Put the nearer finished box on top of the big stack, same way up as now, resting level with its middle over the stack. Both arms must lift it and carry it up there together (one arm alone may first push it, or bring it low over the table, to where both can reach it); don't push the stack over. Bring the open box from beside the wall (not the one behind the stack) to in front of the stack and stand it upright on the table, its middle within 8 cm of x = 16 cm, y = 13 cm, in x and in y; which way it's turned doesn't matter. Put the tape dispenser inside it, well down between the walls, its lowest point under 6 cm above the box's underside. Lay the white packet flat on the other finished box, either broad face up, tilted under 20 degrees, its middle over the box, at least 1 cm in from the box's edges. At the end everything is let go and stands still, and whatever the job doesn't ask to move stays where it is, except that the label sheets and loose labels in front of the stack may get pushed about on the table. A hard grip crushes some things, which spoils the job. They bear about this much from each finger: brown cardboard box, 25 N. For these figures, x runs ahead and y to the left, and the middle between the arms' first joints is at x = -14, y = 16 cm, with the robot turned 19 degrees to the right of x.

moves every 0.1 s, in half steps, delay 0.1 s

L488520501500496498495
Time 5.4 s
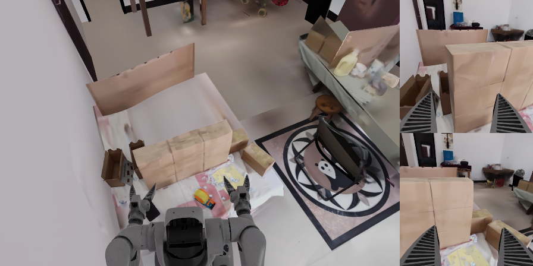C555 R548808386497536593600497505120e533760225 L417813380497538593600502502119e422757217

L476540503498492498495
L453574510496484496481
L435600515496478492484
L429614521496478492478
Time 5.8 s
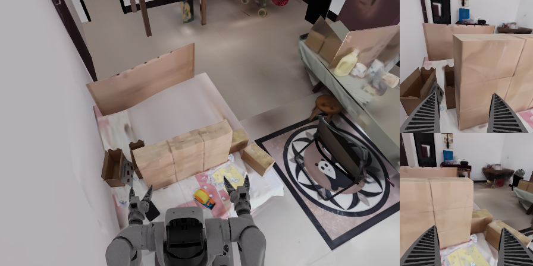C555 R548808386497536593600497505120e533760225 L411825381491540591600500510100e423763220

L427612527498482494485e492576548
L426608533500486496479e478574553
L428606537500488496486
L428606541500492496481
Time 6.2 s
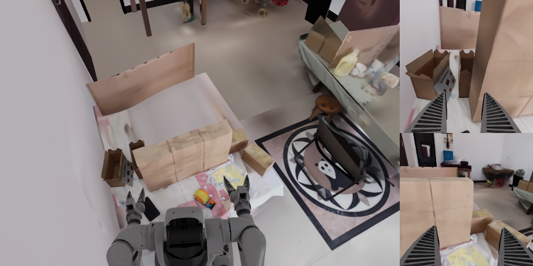C555 R548808386497536593600497505120e533760225 L396849385482543588597496522069e422777230

L430604545500494498488
L430602549500498500482
L429602553500500498488
L431594555502502500484
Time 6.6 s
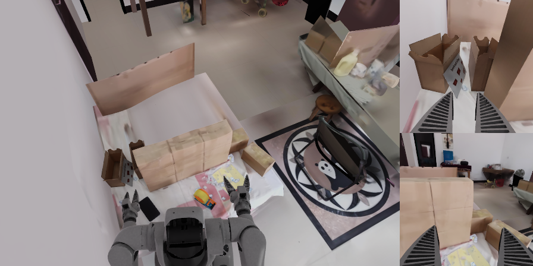C555 R548808386497536593600497505120e533760225 L381873392480545587597495526043e417790243

L437584555502506502490
L454556544502504502492
L466530532
L483510517
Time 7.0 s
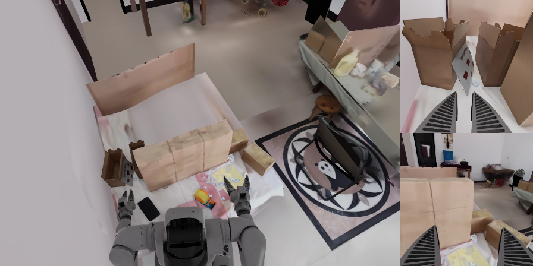C555 R548808386497536593600497505120e533760225 L371889400481545587597495523027e410797258

L492498508
L498496504
L498496502
L498496502
L498498502
hold
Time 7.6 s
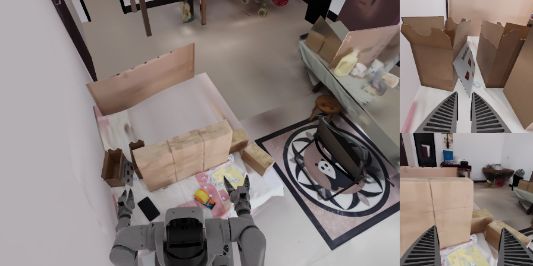C555 R548808386497536593600497505120e533760225 L370889401481545587597495523026e409798260

hold
hold
L498504510
L495508518
L492516536
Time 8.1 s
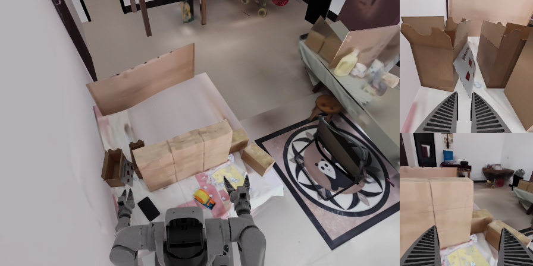C555 R548808386497536593600497505120e533760225 L369890402481545587597495523026e408799262

L492522548
L495522556500504502500
L495520556
L496516546
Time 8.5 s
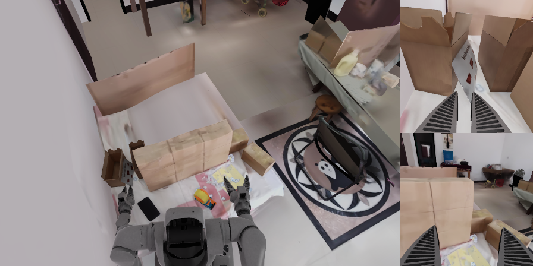C555 R548808386497536593600497505120e533760225 L367895410482545587597495523026e406801271

L498512536
L501508522
L503504512
L506502506500502500473
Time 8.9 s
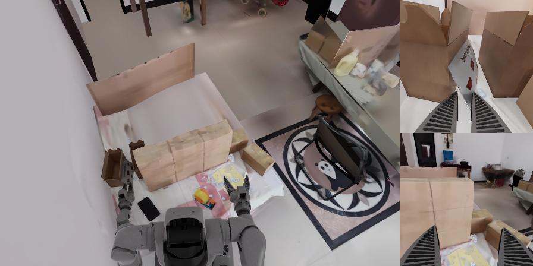C555 R548808386497536593600497505120e533760225 L365897416482545588597495523026e404802278

L506502502500502500473
L504502500500500500490
L504504498500500500495
L504504500500500500495
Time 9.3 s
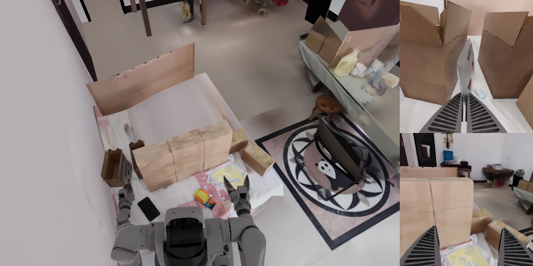C555 R548808386497536593600497505120e533760225 L366897417482544588597495522006e404802279

L504502500500500500495
L504502500
L504502498
hold
hold
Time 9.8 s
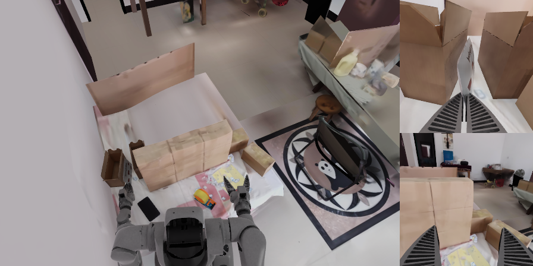C555 R548808386497536593600497505120e533760225 L366897417482544588597495522005e404802278

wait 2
R494500508500498504500 L504492490500500496495
R489498514502496510500 L509482480502500492495
R481494527503490518500 L516462467505500484495
R472496537503488524500 L522446455505498478495
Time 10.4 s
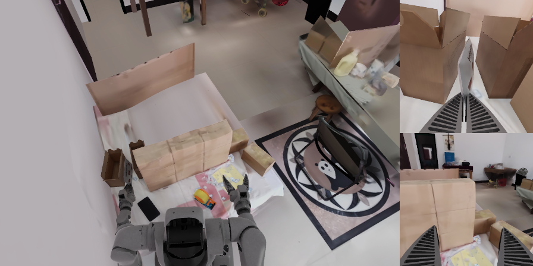C555 R546808388492535593600502507120e533764227 L368894415484543589597491522005e405802274

R468492543503488526500 L519418471509498484496
R468488545503486528500e528576551 L512398491512498491496
R468486543501486528500e529574555 L503380512514496497497
R464486540501486526500 L499372522514496501497
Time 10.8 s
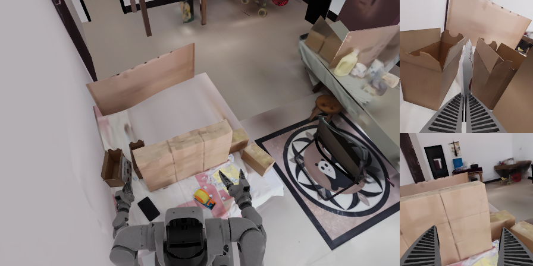C555 R539806396477531592596522517120e537778236 L372876411487538592596480522004e408799262

R464484540501488526500 L499364528516496501497
R466484540501488528500 L499364528516496501497
R464482538499486528495 L501364530516496501497
R466480536497486526495 L499364530518496501497
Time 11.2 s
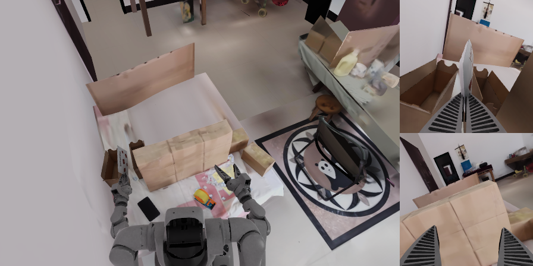C555 R532803403463526589588541525118e540790248 L372848417484528595595479522003e411797257

R464478534497488526492 L501364530518496499497
R462478534497488528494 L505366530516496497497
R466476532495488528492 L515366529518500491497
R466474532495488528494 L523364529521502487497
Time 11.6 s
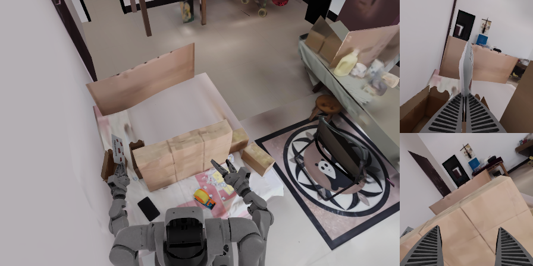C555 R524799410449519584573561531106e541800265 L374818424483515597594473521003e412797257

R464474532493490526491 L533366528521506481497
R465474530493490526494 L543366528521508475497
R463470528493488528492e519516563 L555378523519512471497
R465470528491488528494e527512555 L567388519517514469497
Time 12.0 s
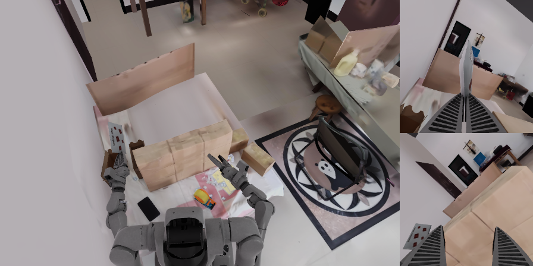C555 R517794414440513579559574533095e540805279 L382795429489505599590457512003e414799260

R467476528491488526492 L582412512510518466497
R463472526491488526494 L594428506506522466497
R461470526491488528492e518504541 L612452497499526468497
R459470526491488528494e533502528 L625470492496530466497
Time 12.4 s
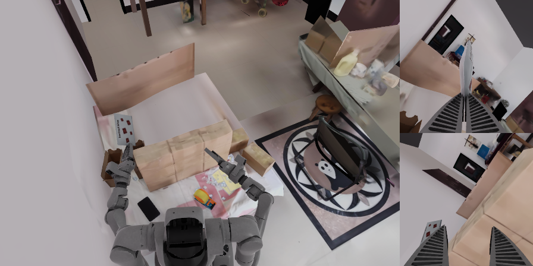C555 R509788419431505572540586532084e543807291 L401780430503501600577436498003e417802265

R471480529491490524492 L631482488494532466497
R469474529491490526494 L631486486492532468497e497506516
R467470528491490528491e521500529 L635488486492534468497e489504518
R465470528491490528494e527498525 L635494486492534468497
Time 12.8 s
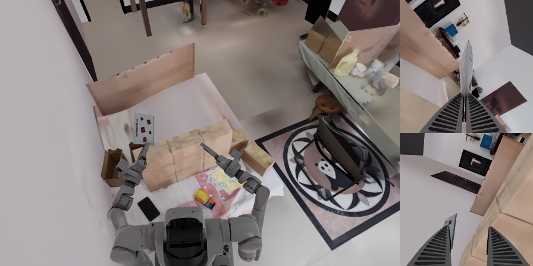C555 R500781425425494565515595527070e546807298 L432776427530502595553416485003e420804269

R471476529491490526492 L633494486492534468497
R467474528491490526494 L635490486492534466497
R469474529491490524492 L625490488492532468497e491504526
R471474527491490524495e503498532 L615490487491528470497e485504523
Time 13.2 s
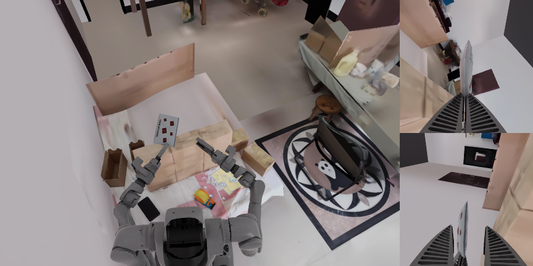C555 R493776429422484560496598521058e548807304 L461774424553498585526405481003e421805274

R479480519495494518500e507498520 L572496493495518480497
R491488514498498510500 L542496498497512488497
R496494508 L518492501498506494497
R500498504 L504494502
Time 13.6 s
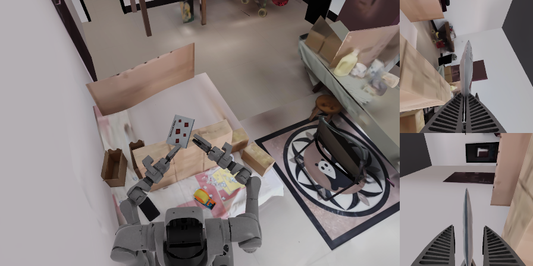C555 R490773432421479558486597518056e548807307 L473775422560495580515403483003e419805276

L498494500
L498494500
L500494500
L498494500
L498496502
L498496502
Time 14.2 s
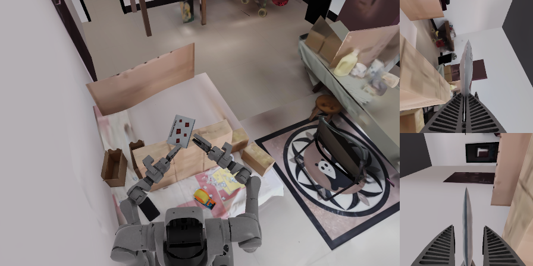C555 R490773432422479558486597518056e548807308 L473774422560495580515403483003e419805277

hold
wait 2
R490498508
R481496513500502500500
R467494526498504500488
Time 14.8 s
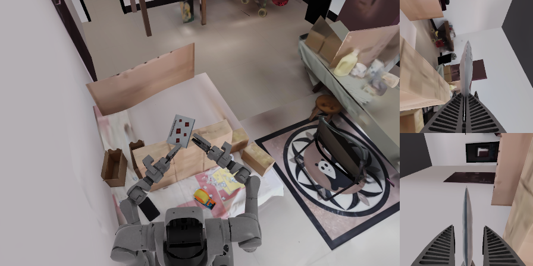C555 R488773433422478558486597518056e546807309 L473774423560495580515403483003e419805277

R454488536498506502488
R460486534500504502493
R471486527
R483494517
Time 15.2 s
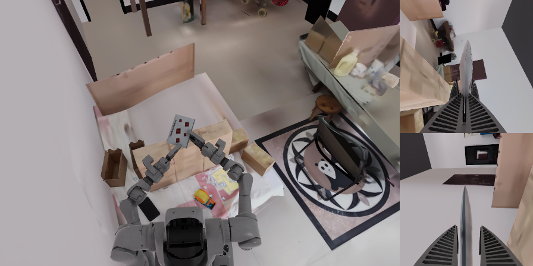C555 R481771439423478560486598517043e541806311 L472774423560495580515403483002e419805277

R492496510
R496500506498502500469
R498502502498502500469
R498502500500500500488
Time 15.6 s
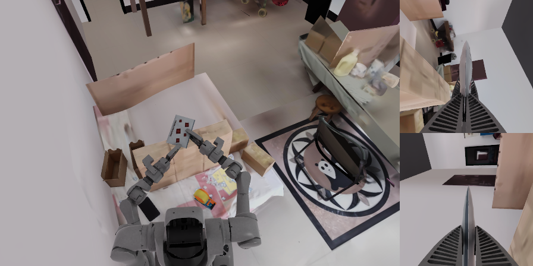C555 R479770441424478561486598517021e540806313 L472774423560495580515403483002e419805277

R500504500500500500492
R500504498500500498492
R498502498500500498492
hold
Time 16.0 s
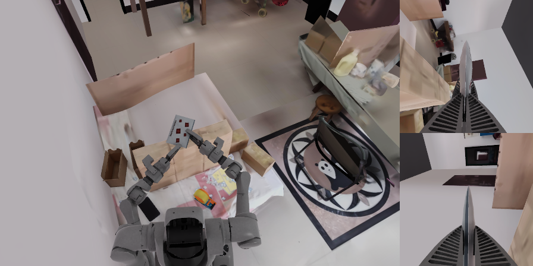C555 R479770441424478561486598517019e540806312 L472774423560495580515403483002e419805277

hold
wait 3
L500500500500500500540
R500500500 L498498500500500500540
L485500485500500500529
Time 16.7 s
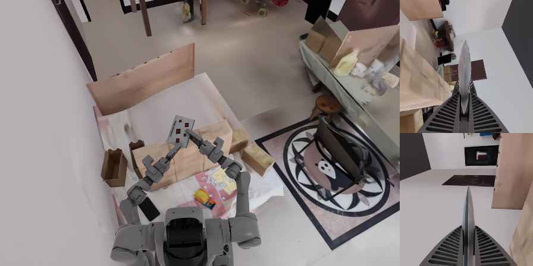C555 R479771441424479561487598517019e540806312 L472773423560495580514403483026e419805276

R502496500 L471504469500500502508
R518498507498504502490 L448512456503494512500
R535502516496508502490 L426514451507490522500
R567510531494516504490 L415518466510484535500e475474437
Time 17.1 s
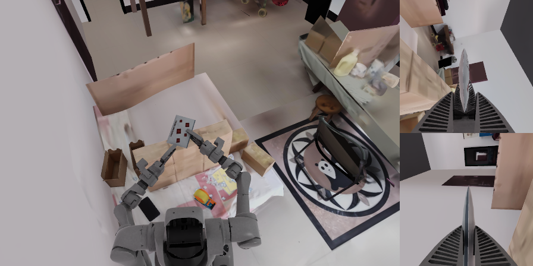C555 R482771442425480563486598516019e540806312 L460773416556496583522404480043e416803269

R588512540492522504490 L411520484514480543500e482476447
R608516547488526503490 L406516492516476545500
R618518552488528505490 L406516494516476545500
R624520554488530505490 L404514496516476545500
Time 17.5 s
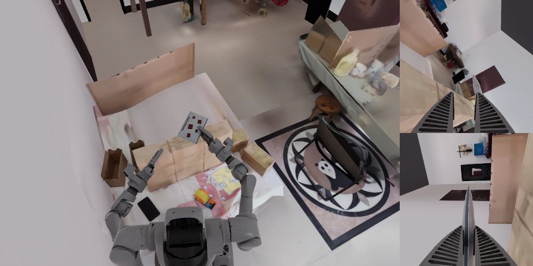C555 R503774451438483576486598511019e541806310 L439777415542502591555420476043e414798258

R624520552488528505490 L400512497518476543500
R624518554488528505490 L400510497518476543500
R624518556486530505490 L398512495516474545500
R624514556488530505490 L400510495516474545500
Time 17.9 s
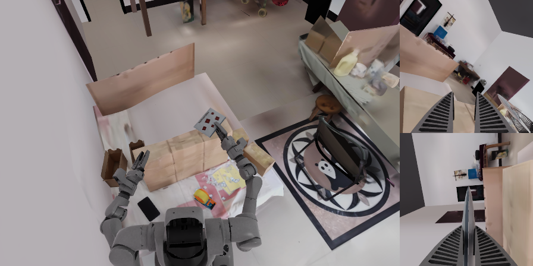C555 R524778460453488587485599505019e542806311 L420779415526501597579442479043e414794251

R626512554490530506490 L400510497518476543500
R626516556488530505490 L404520500514476541500
R626516556488530505490 L406528500508476540500
R622520554488528503490 L414542502498476536500
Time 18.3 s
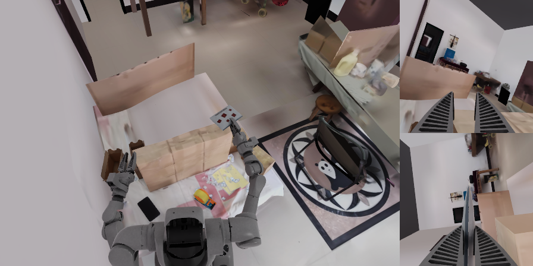C555 R550782471472495596483598500019e541805316 L399782415508496600596472491043e414791246

R618526554486528501490 L420556504493478532500
R600554549482528497490 L426574507483478525500
R584578546478526495490 L431586511475478521500
R552602536478518491490 L443604513465478514505
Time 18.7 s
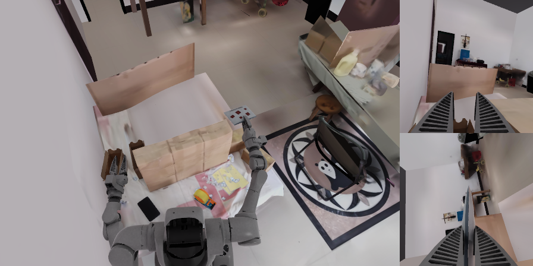C555 R572792481492507599483598491019e542803323 L382794416492504600599494508043e413791247

R535612532481510485490 L449618516457478510505
R519624523483502481490 L455620512457480510500
R509624516487498477490 L460618508460482508500
R501628514487496477490 L464624498462486506500
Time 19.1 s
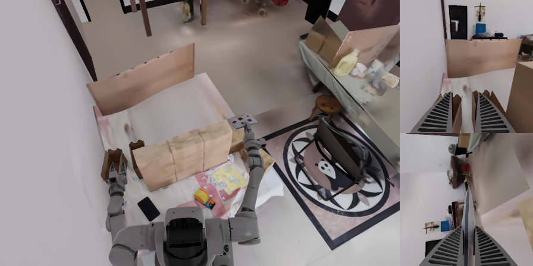C555 R577817487499521598494598479019e543802327 L371818418476530592597506523047e407794254

R499630514487494477490 L470624491464488504500
R501620514489494477490 L477618483470492505500e496514536
R505610512491496480490 L485610479476496503500
R508574510493498486490 L495582480484498499500
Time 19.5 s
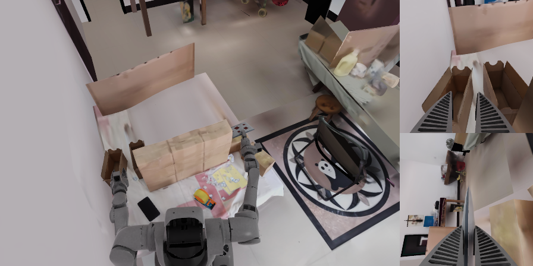C555 R575846489499530595512595470019e547800330 L365845415468551580595516528047e404798263

R508544508496500492490 L497554484490498500500
R508514508 L496526490
R506502504 L498510496
R506494504
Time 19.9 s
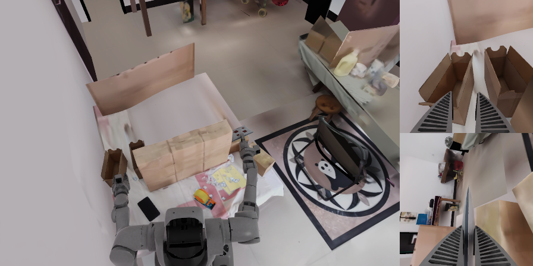C555 R576852490499532595515594468019e547799334 L365852413468554578595517528047e405798264

R506494502
R506494502
R504496502
R504498502
hold
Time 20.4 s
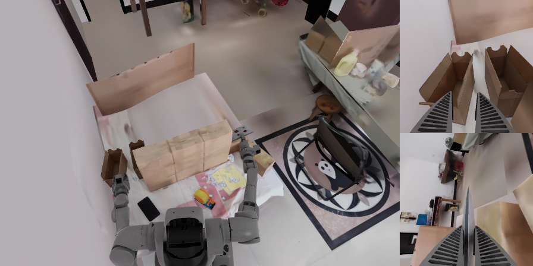C555 R576852490500532595516594469019e547799334 L365852413468554578595517528047e405798264

hold
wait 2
R498506502 L496514508494500498500
R498512506 L489526518488498497500
R496522510 L482548535482496495500
